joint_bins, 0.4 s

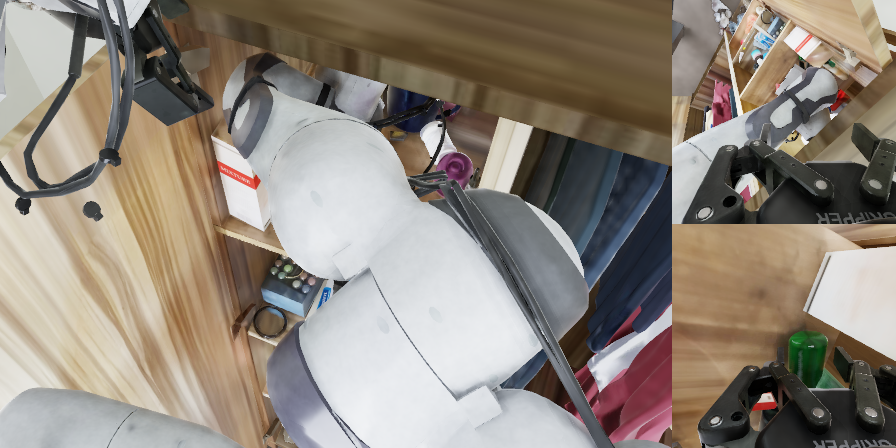R joints -95 -37 128 -108 65 137 -11, 524 227 34, 11 38 -92, -13 92 36, 58. L joints -3 -63 5 -131 -6 95 62, 282 220 468, 45 -18 -88, 82 47 32, 88. Camera -105 6 835, 56 13 -82, 22 -98 0

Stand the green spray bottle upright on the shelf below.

128 128 128 128 130 128 127 52 128 128 128 128 128 128 128 255
